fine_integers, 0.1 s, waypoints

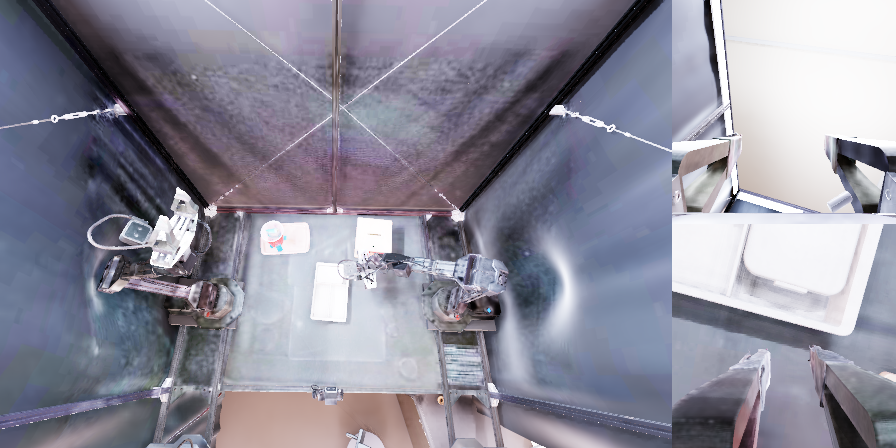R 116 -88 86, 3 46 -89, 97 21 14, 19. L 62 313 752, 25 -22 94, -96 7 27, 64. Camera -202 0 1256, 42 -1 -91, 1 -100 1
11611,-8817,8614,-17354,-22186,-5650,1922,6214,31322,75223,3696,359,14568,6360

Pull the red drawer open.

13202,-10859,9437,-13861,-27022,-5101,3439,6207,31324,75124,3684,386,14545,6360
